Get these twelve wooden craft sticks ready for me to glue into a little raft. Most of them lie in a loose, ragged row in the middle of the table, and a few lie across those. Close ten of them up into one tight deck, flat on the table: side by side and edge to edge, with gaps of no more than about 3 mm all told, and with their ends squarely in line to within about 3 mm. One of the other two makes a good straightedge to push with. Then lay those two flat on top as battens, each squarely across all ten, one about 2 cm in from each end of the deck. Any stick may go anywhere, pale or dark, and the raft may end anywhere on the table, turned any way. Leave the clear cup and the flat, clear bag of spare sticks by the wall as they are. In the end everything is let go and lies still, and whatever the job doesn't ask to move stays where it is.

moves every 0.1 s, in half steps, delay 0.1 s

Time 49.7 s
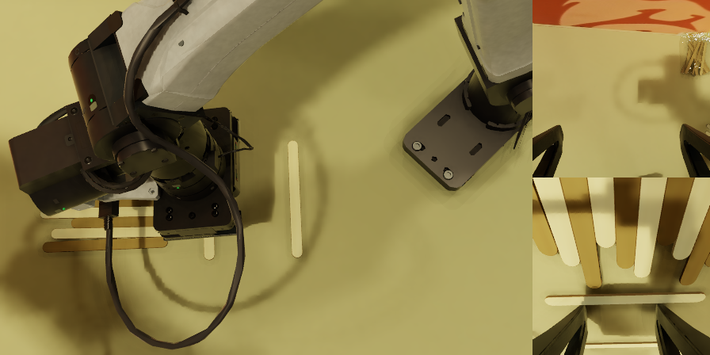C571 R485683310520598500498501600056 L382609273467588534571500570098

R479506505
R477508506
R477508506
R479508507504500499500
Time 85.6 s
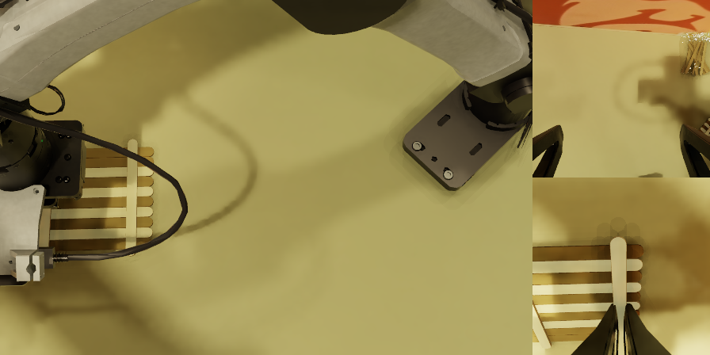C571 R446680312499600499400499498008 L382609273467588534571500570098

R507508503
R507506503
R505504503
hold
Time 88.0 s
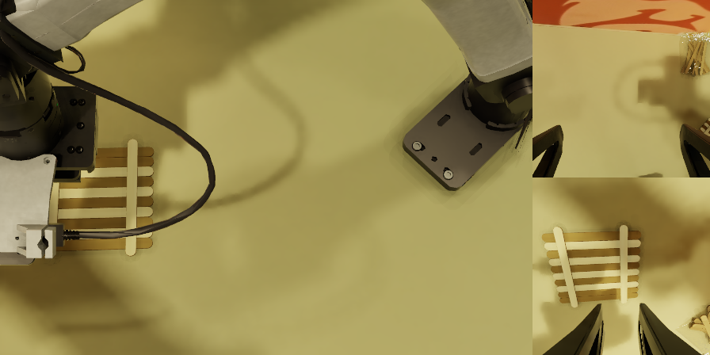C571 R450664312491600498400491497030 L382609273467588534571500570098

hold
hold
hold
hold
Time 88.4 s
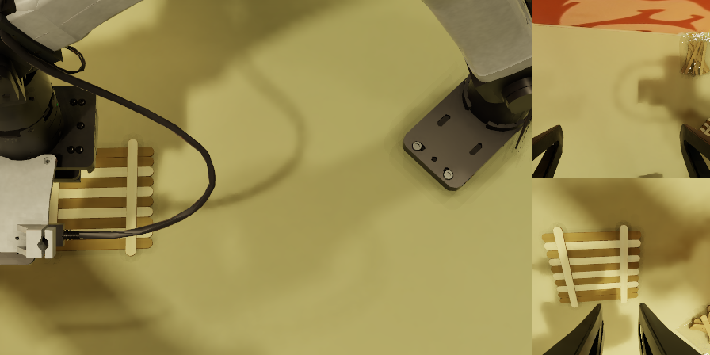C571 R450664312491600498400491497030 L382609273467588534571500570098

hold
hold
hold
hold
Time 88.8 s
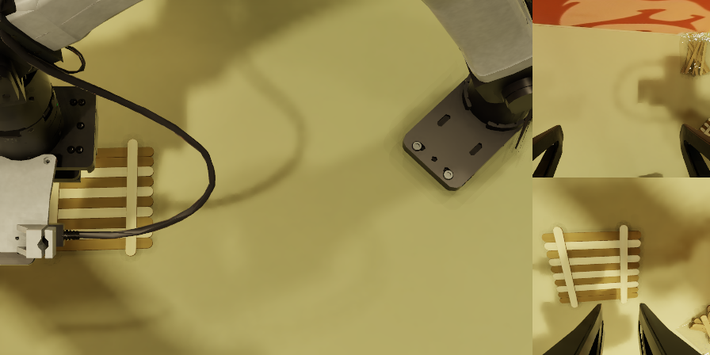C571 R450664312491600498400491497030 L382609273467588534571500570098

hold
hold
hold
hold
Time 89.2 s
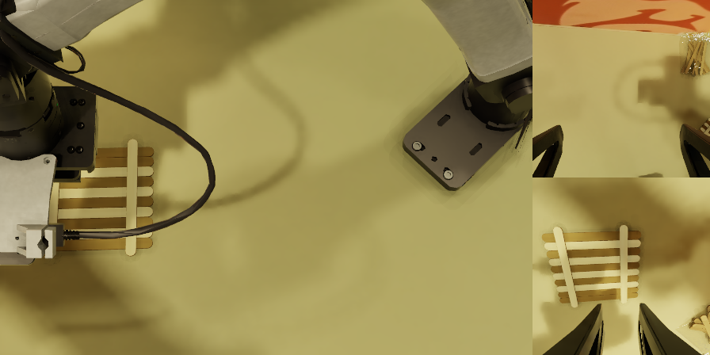C571 R450664312491600498400491497030 L382609273467588534571500570098

done
